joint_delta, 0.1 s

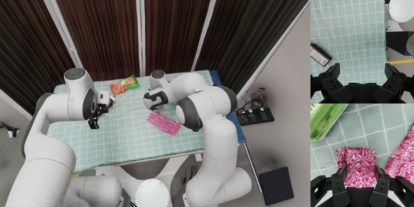R joints 12 32 8 -117 -11 151 81, 572 -44 28, 6 -1 -100, -99 14 -6, 53. L joints 1 -41 0 -153 1 112 44, 325 258 301, -1 1 -100, -100 -2 1, 85. Camera -105 10 1126, 53 -3 -85, -4 -100 2

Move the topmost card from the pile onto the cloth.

R480437514470518463477501
